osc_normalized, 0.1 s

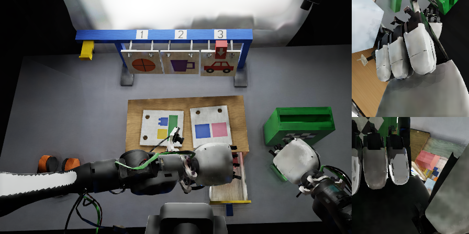R 284 -282 67, -4 8 -100, -88 -48 0, 81, tips 36 129 70, 40 21 79, 26 76 4, 40 74 -8, 53 73 -26. L 266 -34 144, -35 -7 -93, 16 -99 1, 56, tips 35 -115 73, 35 -33 76, 20 -73 12, 33 -72 -2, 47 -71 -16. Camera 145 -4 862, 35 6 -93, -1 -100 -7

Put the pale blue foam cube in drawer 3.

[0.000, 0.000, 0.000, 0.000, 0.000, 0.000, -0.80, 0.000, 0.000, 0.000, 0.000, 0.000, 0.000, 0.000, 0.000, 0.000, 0.000, 0.000, 0.000, 0.000, 0.000, 0.000, -0.024, -0.082, 0.005, 0.015, -0.019, -0.060, 0.74, 0.000, 0.000, 0.000, 0.000, 0.000, 0.000, 0.000, 0.000, 0.000, 0.000, 0.000, 0.000, 0.000, 0.000, 0.000]
